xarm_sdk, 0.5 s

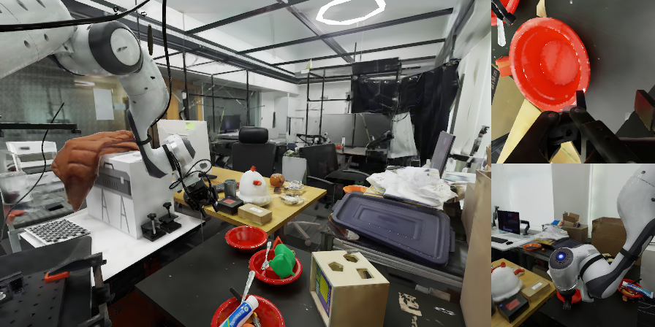R 602 307 148, 32 -35 -88, -63 62 -47, 54. Camera 232 -478 533, 56 80 -20, 82 -57 -1
arm.set_servo_cartesian([601.6, 307.2, 147.7, -152.0, -1.3, -135.1])
arm.set_gripper_position(524)

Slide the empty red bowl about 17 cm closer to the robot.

arm.set_servo_cartesian([620.1, 302.6, 125.2, -151.1, -0.1, -134.6])
arm.set_gripper_position(525)
